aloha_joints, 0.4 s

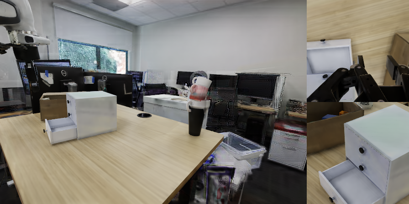R joints 9 -34 15 -149 7 122 38, 359 165 180, 10 0 -100, 31 95 3, 41. Camera 145 -593 277, 80 57 -21, 59 -81 5
[0.158, -0.594, 0.270, -2.599, 0.125, 2.121, 0.669, 0.46]

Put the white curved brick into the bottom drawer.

[0.154, -0.364, 0.348, -2.423, 0.129, 2.146, 0.771, 0.52]
